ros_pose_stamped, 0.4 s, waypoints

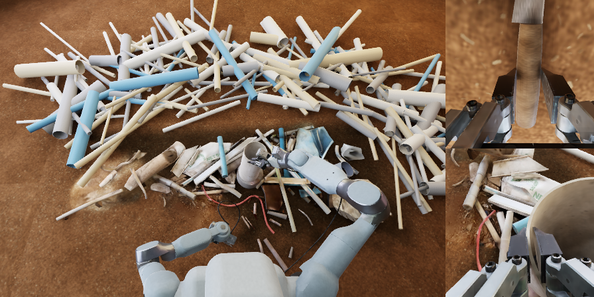R 591 -133 384, 30 66 -69, 90 -43 -1, 8. L 259 54 19, 4 7 -100, -88 48 -1, 22. Camera 72 42 1576, 45 -3 -89, -5 -100 1
right_pose: {position: {x: 0.5909, y: -0.1332, z: 0.3836}, orientation: {x: -0.777, y: -0.492, z: -0.330, w: 0.213}}
right_gripper: {position: 0.0077}
left_pose: {position: {x: 0.2594, y: 0.0535, z: 0.0195}, orientation: {x: -0.512, y: 0.858, z: 0.018, w: 0.037}}
left_gripper: {position: 0.0225}

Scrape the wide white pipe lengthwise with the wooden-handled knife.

right_pose: {position: {x: 0.5943, y: -0.1369, z: 0.3817}, orientation: {x: -0.779, y: -0.490, z: -0.331, w: 0.208}}
right_gripper: {position: 0.0000}
left_pose: {position: {x: 0.2590, y: 0.0551, z: 0.0202}, orientation: {x: -0.513, y: 0.857, z: 0.020, w: 0.034}}
left_gripper: {position: 0.0000}
